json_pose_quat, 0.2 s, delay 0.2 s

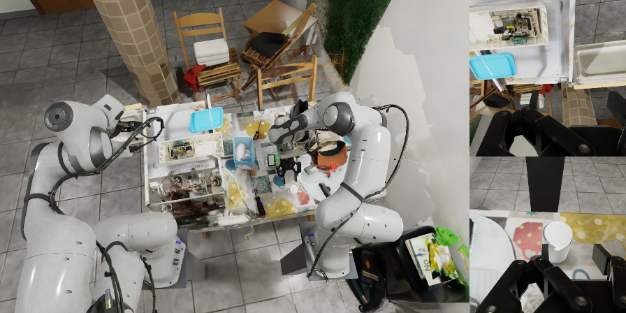R 323 -268 82, -80 -12 -59, -15 99 1, 62. L 352 407 593, 49 -2 -87, -1 100 -3, 88. Camera -174 32 1330, 47 -1 -88, -5 -100 -2
{"right": {"position": [0.323, -0.268, 0.082], "rotation": [0.453, 0.071, -0.888, 0.029], "gripper": 0.062}, "left": {"position": [0.352, 0.407, 0.593], "rotation": [0.255, -0.011, 0.967, -0.014], "gripper": 0.088}}

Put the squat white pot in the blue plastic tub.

{"right": {"position": [0.319, -0.281, 0.082], "rotation": [0.469, 0.083, -0.878, 0.045]}, "left": {"gripper": 0.089}}
